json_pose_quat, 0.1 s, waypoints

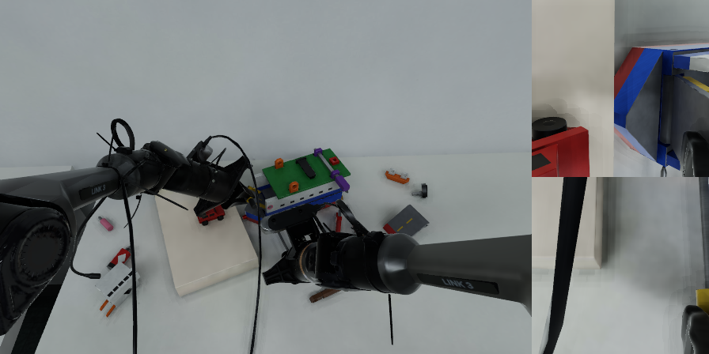R 335 -5 39, 46 18 -87, 37 -93 1, 12. L 462 85 81, 35 -55 -76, 29 -71 65, 4. Camera 37 36 585, 68 1 -73, -1 -100 -3
{"right": {"position": [0.335, -0.005, 0.039], "rotation": [0.045, -0.949, -0.181, -0.253], "gripper": 0.012}, "left": {"position": [0.462, 0.085, 0.081], "rotation": [0.326, 0.916, 0.201, 0.121], "gripper": 0.004}}

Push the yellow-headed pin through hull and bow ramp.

{"right": {"position": [0.338, -0.005, 0.039], "rotation": [0.046, -0.949, -0.183, -0.253], "gripper": 0.000}, "left": {"position": [0.461, 0.086, 0.081], "rotation": [0.328, 0.915, 0.204, 0.115], "gripper": 0.000}}
